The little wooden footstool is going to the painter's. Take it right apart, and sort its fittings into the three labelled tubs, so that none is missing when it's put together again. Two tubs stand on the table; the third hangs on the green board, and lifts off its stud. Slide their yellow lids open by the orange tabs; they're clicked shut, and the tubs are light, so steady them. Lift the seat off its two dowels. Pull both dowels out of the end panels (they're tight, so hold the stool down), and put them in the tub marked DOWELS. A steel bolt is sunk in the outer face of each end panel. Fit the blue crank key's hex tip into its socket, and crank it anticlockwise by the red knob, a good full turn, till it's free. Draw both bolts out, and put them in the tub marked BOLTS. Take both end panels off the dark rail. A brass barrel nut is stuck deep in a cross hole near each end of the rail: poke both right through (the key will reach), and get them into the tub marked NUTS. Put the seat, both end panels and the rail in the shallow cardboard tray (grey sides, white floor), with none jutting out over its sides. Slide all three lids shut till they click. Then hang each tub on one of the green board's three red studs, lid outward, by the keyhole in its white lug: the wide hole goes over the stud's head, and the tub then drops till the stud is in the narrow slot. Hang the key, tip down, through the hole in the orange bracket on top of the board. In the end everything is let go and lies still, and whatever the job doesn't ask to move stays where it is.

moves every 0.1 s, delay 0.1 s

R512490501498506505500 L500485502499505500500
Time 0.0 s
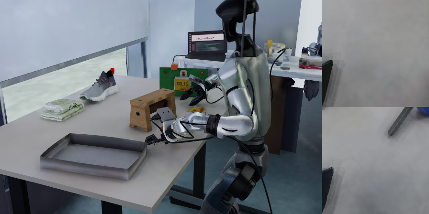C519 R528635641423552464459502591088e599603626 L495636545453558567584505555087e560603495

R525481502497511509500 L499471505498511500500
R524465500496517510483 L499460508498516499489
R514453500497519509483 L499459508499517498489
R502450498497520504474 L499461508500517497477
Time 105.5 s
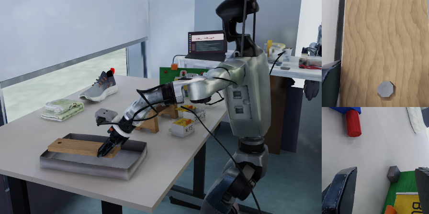C519 R520622655415545526473419552047e602588635 L454625497440578514525502597068e527573494

R530489514520508509511
R529490514521508508516
R526491514519508508512
R518493510514506505507
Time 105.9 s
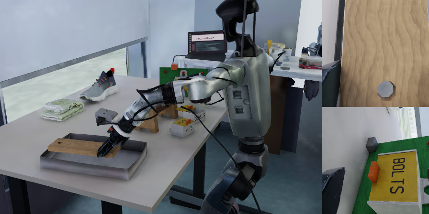C519 R533619660415528546487406532071e611586632 L454625497440578514525502597068e527573494

R515496509512505504500
R514498510512505503500
R514501510512505503500
R512503508509504501500
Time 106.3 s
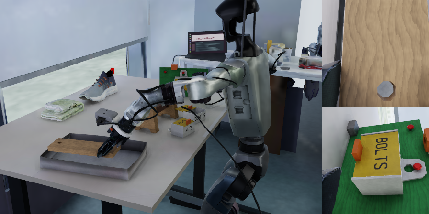C519 R537617663417515554494402518075e613587630 L454625497440578514525502597068e527573494

R509505507508504501500
R507506507507504500500
R506507508508504500500
R505505508508503500500
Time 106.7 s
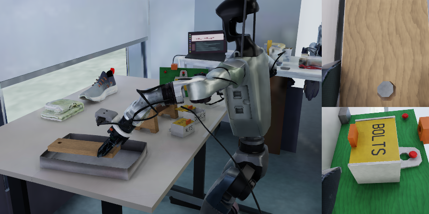C519 R540618666420508559498400510075e613590629 L454625497440578514525502597068e527573494

R505506507508503500500
R505505505506503500500
R504504503504502499500
R503503501
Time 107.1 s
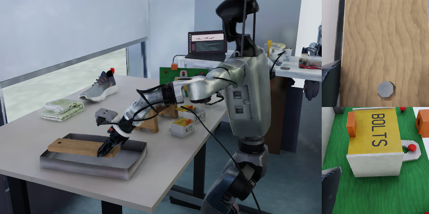C519 R541619668422502562499400502075e612593628 L454625497440578514525502597068e527573494

R502503500
R502503500
R502502500
R501502499
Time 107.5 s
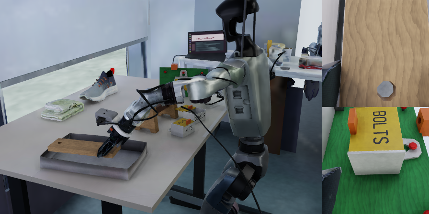C519 R541619669422501563499400501075e612593628 L454625497440578514525502597068e527573494

R501502499
hold
hold
hold
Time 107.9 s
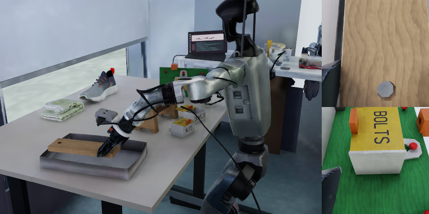C519 R541619668422502563498400500075e611593628 L454625497440578514525502597068e527573494

R495501508 L500510505500499499490
R490502515500500498500 L501520509
R486504520 L501528512
R487506521499501497500 L502530513
R488505519 L501523509
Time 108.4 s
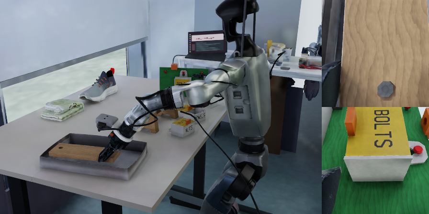C519 R537620673422502563497400499075e608594629 L454631500440579514524501597068e526576495

R489504515 L500514504
R493502509 L500509502
R497501504 L501509501
L501507502
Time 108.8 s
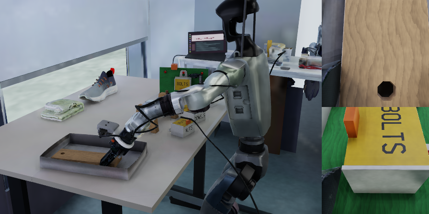C519 R534621677423504563495400500075e604595630 L454636502440579514524502597068e526580496

R499499501 L501505501
R499499501 L501504501
R499498501 L501503502
R498498501500500501460 L501503503501500499514
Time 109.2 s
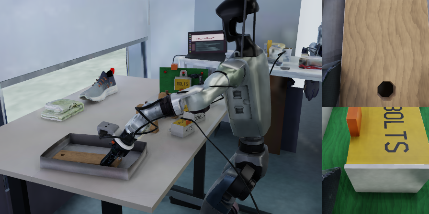C519 R534621678423504563495400500075e604595630 L454637501440579513524502597068e526581496

R499499500500500501460 L501502503501500499510
R499499501500501501460 L501502502501500499507
R500500500500501500460 L503504500
R500500500500500500460 L503504500
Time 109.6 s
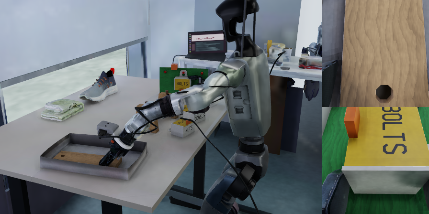C519 R534621678423503563496400500056e603595630 L454637502439578514524502597077e526581496

R500500500500500500460 L502503500
R500498500 L502502500
R500495500 L501502500
R500493500 L501497500
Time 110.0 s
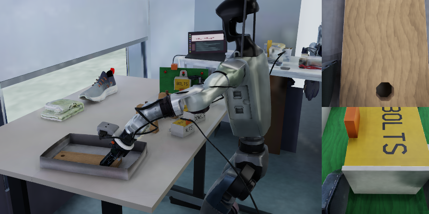C519 R534621678423503563496400500056e603596630 L454638502440579513524502597077e526581496

R500492500 L501493500
R500493500 L502490500
R500494501 L500487501
R499496501 L502484500
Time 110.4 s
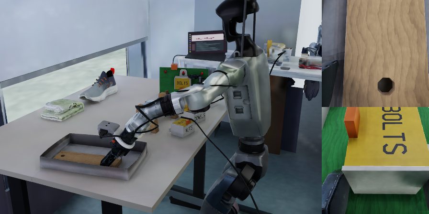C519 R534620677423504563495400500056e604595631 L455636501441579513524502597077e526579495

R500496501 L502482500
R500497501 L502483501
R500497501 L501488503
R500497501 L501490502
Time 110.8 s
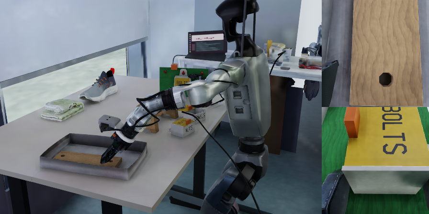C519 R534619677423504563495400500056e604594631 L456632501441580513524502597077e527576494

R500498500 L500490501
L500489501
L501489500
L501489500
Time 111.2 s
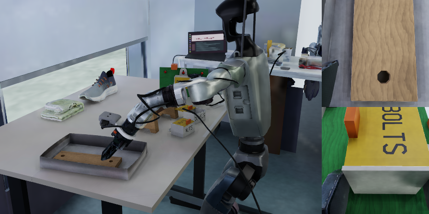C519 R534619677422503563496400500056e604594631 L457629501441579513524502597077e528573494

L500490501
L499493501
L499495501
L499496500
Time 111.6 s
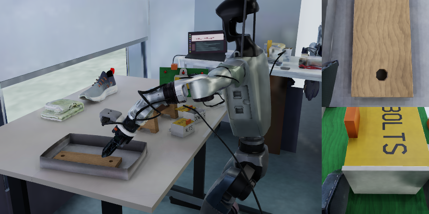C519 R534619677422503563496400500056e604594631 L457627501441579514525502597077e528571493

L499497500
L499497499
L498497500
L499497500
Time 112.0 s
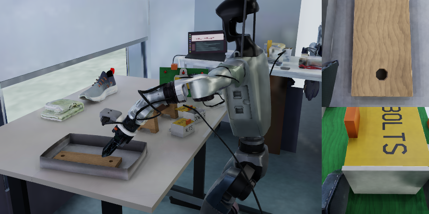C519 R534619677422503563496400500056e604594631 L457626501441580514524502597077e529571493

L499498500
hold
hold
hold
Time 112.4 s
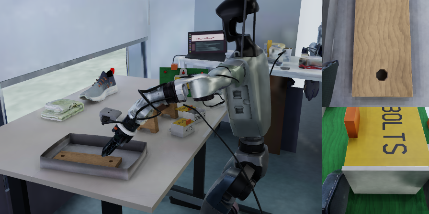C519 R534619677423503563496400500056e604594631 L457626501441579513524502597077e529571493

R500499500499500500490
R501498500
R500498500
R499499499
R499502499
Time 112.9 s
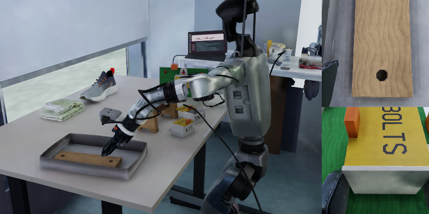C519 R534618677423503563496400500056e605594631 L457626501440579513524502597077e529571493

R499503499
R500503498
R502502497
R502500497
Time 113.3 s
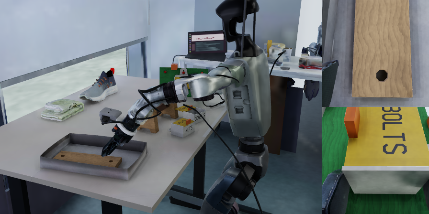C519 R534618677423504564496400501056e605594631 L457626501440579514524502597077e529571493

R501498497
R498497497
R496497497
R495498497
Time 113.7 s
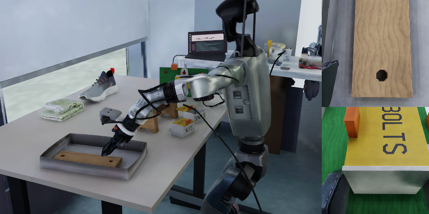C519 R535618677424504564495400501056e605594631 L457626501440579514524502597077e529571493

R494500497
R495501497499499500490
R497504496
R500504496
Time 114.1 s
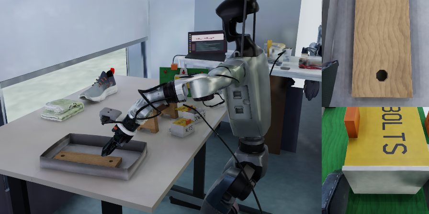C519 R534618676423504564496400502056e605594631 L457626501440579514524502597077e529571493

R501502496
R500501496
R500500498
hold
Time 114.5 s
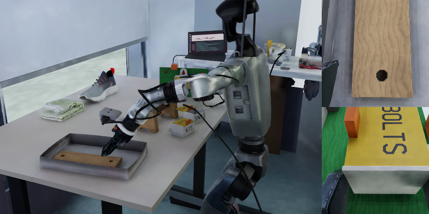C519 R534618675423505564496400502056e605594631 L457626501440579514524502597077e529571493

hold
hold
hold
R499500498 L500494514502505497500
R499500496 L500488528503509495500
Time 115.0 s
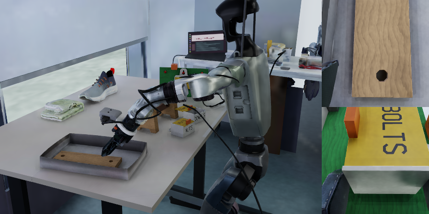C519 R534618675423505564496400503056e605594631 L457625502440579515525501597077e528571493

R499500495502499500490 L503487533503511492500
R498500494 L510492531502511491500
R498500493 L513494532502511491500
R498501492 L514494534502512492500
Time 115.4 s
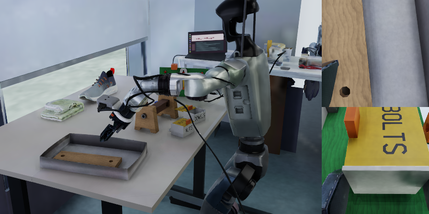C519 R534618674423504564495400501056e606594630 L456619515447580527536493593077e525571496

R500500485496500499490 L515493537503513493500
R503500478491501497490 L517494536503513494500
R504498474487501497490 L518494536503513495500
R504495476486501498490 L520494538504513496489
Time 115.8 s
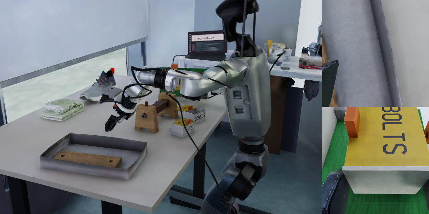C519 R534618669423510563492401507056e608593630 L460615528457582537549487586077e523571498

R503496478485500497490 L521493538504514497489
R503497478485499497490 L523492540505514497494
R503498479485498498490 L523491540506514499491
R503500480485497498490 L525492539506514499491
